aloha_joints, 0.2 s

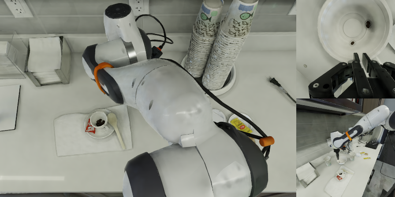R joints 17 48 10 -76 -9 124 -32, 674 311 88, 0 0 -100, -88 47 -1, 15. Camera 204 157 893, 44 7 -89, 14 -99 -1
[0.302, 0.838, 0.177, -1.333, -0.161, 2.172, -0.558, 0.17]

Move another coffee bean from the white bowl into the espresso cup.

[0.285, 0.836, 0.168, -1.385, -0.158, 2.223, -0.575, 0.24]
